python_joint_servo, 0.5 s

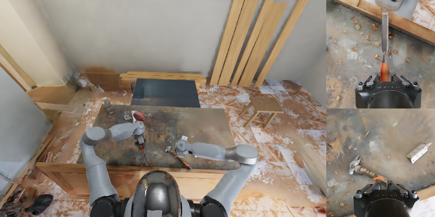R joints -152 -47 99 117 159 6 74, 431 -161 146, 28 -9 -96, -32 -95 0, 14. L joints 147 59 -77 -81 -9 -21 56, 490 175 70, -10 -4 -99, -41 91 1, 24. Camera -52 -9 1251, 66 0 -75, 3 -100 2
right.servo_j([-2.651, -0.819, 1.723, 2.047, 2.769, 0.103, 1.292])
right.gripper.move(0.014)
left.servo_j([2.569, 1.028, -1.347, -1.419, -0.158, -0.368, 0.985])
left.gripper.move(0.024)

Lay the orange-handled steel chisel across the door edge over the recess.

left.servo_j([2.611, 1.205, -1.391, -1.340, -0.114, -0.487, 0.980])
left.gripper.move(0.005)
